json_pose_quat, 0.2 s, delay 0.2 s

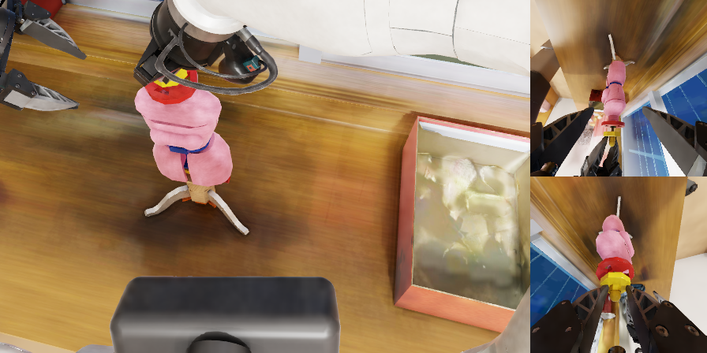R 420 108 395, 30 41 -86, -82 57 -1, 30. L 426 238 358, 8 -68 -73, 99 11 1, 82. Camera 0 -25 854, 49 2 -87, 2 -100 -1
{"right": {"position": [0.420, 0.108, 0.395], "rotation": [0.238, -0.447, 0.854, 0.116], "gripper": 0.030}, "left": {"position": [0.426, 0.238, 0.358], "rotation": [0.277, 0.621, 0.692, -0.243], "gripper": 0.082}}

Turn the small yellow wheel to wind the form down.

{"right": {"position": [0.421, 0.107, 0.396], "rotation": [0.218, -0.569, 0.778, 0.154], "gripper": 0.031}}
